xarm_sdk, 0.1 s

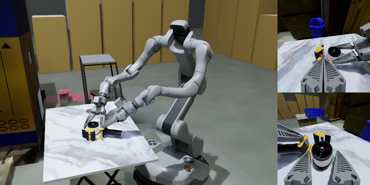R 722 -164 33, 70 41 -58, 51 -86 0, 108. L 711 -61 81, 60 -56 -57, -68 -73 -1, 0. Base. Camera 1609 1088 835, -69 -64 -34, -68 73 0
right.set_servo_cartesian([722.1, -164.0, 33.0, 180.0, -54.9, 30.5])
right.set_gripper_position(763)
left.set_servo_cartesian([711.0, -61.3, 81.4, -179.4, -55.4, -43.5])
left.set_gripper_position(0)
base.move(0.0, 0.0, 0.0)

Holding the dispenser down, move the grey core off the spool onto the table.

right.set_servo_cartesian([723.0, -163.7, 31.1, 179.9, -54.9, 30.6])
right.set_gripper_position(768)
left.set_servo_cartesian([711.0, -61.4, 79.1, -179.4, -55.1, -43.4])
left.set_gripper_position(2)
